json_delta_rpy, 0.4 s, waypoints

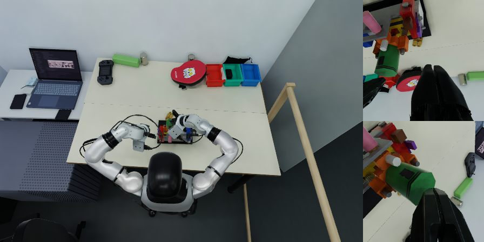R 328 9 221, 33 62 -72, 34 63 70, 0. L 266 114 240, 48 -12 -87, 23 97 0, 0. Camera -155 -40 1126, 48 0 -88, 3 -100 2

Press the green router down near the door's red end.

{"right": {"position": {"x": 0.2, "y": -0.1, "z": -9.7}, "rotation": {"roll": 0.2, "pitch": -0.1, "yaw": -0.4}}, "left": {"position": {"x": 0.0, "y": 0.0, "z": 0.1}, "rotation": {"roll": 0.0, "pitch": -0.1, "yaw": 0.0}}}
